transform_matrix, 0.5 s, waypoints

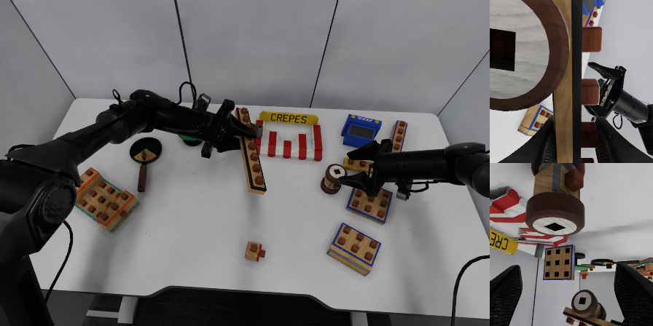R 409 -223 125, 33 69 -65, -92 40 -5, 67. L 420 16 199, 10 -90 -43, 26 -39 88, 27. Camera 20 -8 695, 56 4 -83, 7 -100 0
right matrix: -0.224 -0.917 0.330 0.409 -0.611 0.396 0.685 -0.223 -0.759 -0.048 -0.649 0.125; gripper: 0.067
left matrix: 0.961 0.257 0.101 0.420 0.200 -0.395 -0.897 0.016 -0.191 0.882 -0.431 0.199; gripper: 0.027

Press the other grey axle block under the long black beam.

right matrix: -0.307 -0.890 0.338 0.414 -0.626 0.456 0.633 -0.238 -0.717 -0.017 -0.697 0.106; gripper: 0.068
left matrix: 0.961 0.258 0.103 0.420 0.201 -0.393 -0.897 0.016 -0.191 0.883 -0.430 0.199; gripper: 0.000
